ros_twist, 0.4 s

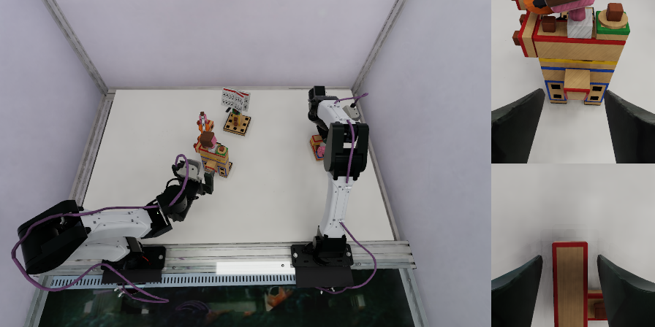R 457 -411 48, 11 -70 -71, -99 -15 -1, 53. L 257 78 145, 94 -33 -9, -33 -94 0, 58. Camera -154 -36 928, 48 -3 -88, -2 -100 2

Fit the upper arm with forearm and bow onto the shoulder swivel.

right_twist: {linear: {x: 0.000, y: 0.000, z: 0.000}, angular: {x: 0.00, y: 0.00, z: 0.00}}
right_gripper: {position: 0.054}
left_twist: {linear: {x: 0.001, y: 0.000, z: 0.004}, angular: {x: 0.00, y: 0.02, z: 0.00}}
left_gripper: {position: 0.057}
